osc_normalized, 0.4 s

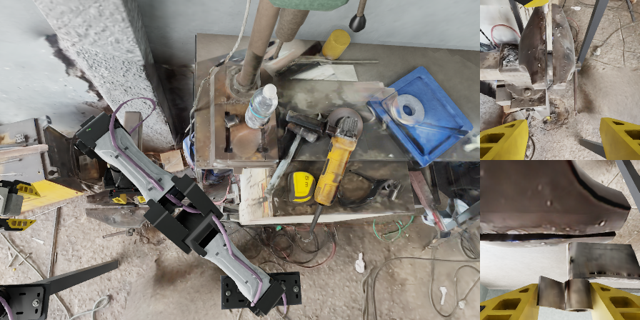R 237 20 22, -49 -1 -87, 6 -100 -3, 35. L 211 231 70, -4 -73 -68, -100 0 6, 52. Camera 140 -150 807, 25 -13 -96, -3 -99 13

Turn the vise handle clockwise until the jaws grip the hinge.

[-0.013, -0.003, -0.036, 0.005, 0.005, -0.005, 1.00, -0.233, 0.021, -0.527, 0.098, 0.006, -0.005, -0.09]
